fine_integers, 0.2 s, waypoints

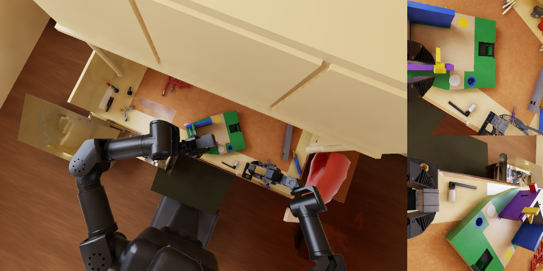R 470 -209 66, 2 70 -71, 100 -1 2, 32. L 480 53 160, 28 -40 -87, -81 -58 1, 18. Camera 413 46 1126, 11 4 -99, 38 -93 0
46957,-20917,6609,-17677,-17728,-7504,3188,47981,5314,16001,25146,-12903,6532,1778

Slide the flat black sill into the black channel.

47099,-20756,7098,-17603,-17721,-7605,0,47981,5314,15979,25143,-12904,6541,1834
